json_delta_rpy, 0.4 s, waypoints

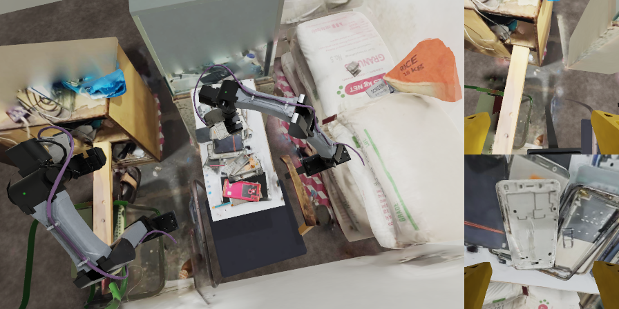R 302 -61 93, 0 -1 -100, 100 3 0, 93. L 273 438 302, 45 -1 -89, -2 -100 0, 93. Camera -12 50 1029, 18 -7 -98, -36 -93 0

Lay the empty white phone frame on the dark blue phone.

{"right": {"position": {"x": -16.8, "y": 3.2, "z": -50.6}, "rotation": {"roll": 2.8, "pitch": 2.2, "yaw": 1.3}}}
